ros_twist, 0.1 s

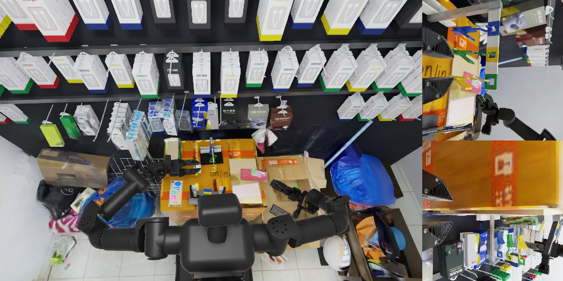R 331 -348 10, 52 85 0, 0 0 100, 32. L 379 87 148, 17 -95 -26, -98 -18 0, 30. Camera -81 25 1275, 48 -1 -88, -1 -100 0

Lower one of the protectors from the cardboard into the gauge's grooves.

right_twist: {linear: {x: -0.001, y: -0.001, z: -0.006}, angular: {x: 0.00, y: 0.00, z: 0.00}}
right_gripper: {position: 0.032}
left_twist: {linear: {x: 0.000, y: 0.000, z: 0.000}, angular: {x: 0.00, y: 0.00, z: 0.00}}
left_gripper: {position: 0.031}
